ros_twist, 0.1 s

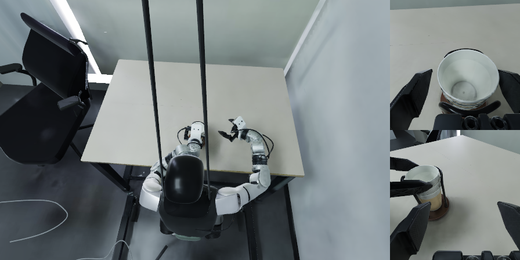R 389 -151 150, 56 76 -33, 81 -59 0, 82. L 380 -13 126, 92 -4 -40, -5 -100 -2, 81. Camera -160 -25 1029, 51 2 -86, 7 -100 1

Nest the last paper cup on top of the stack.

right_twist: {linear: {x: 0.000, y: 0.000, z: 0.000}, angular: {x: 0.00, y: 0.00, z: 0.00}}
right_gripper: {position: 0.082}
left_twist: {linear: {x: -0.010, y: 0.048, z: 0.118}, angular: {x: -0.04, y: -0.22, z: -0.41}}
left_gripper: {position: 0.082}
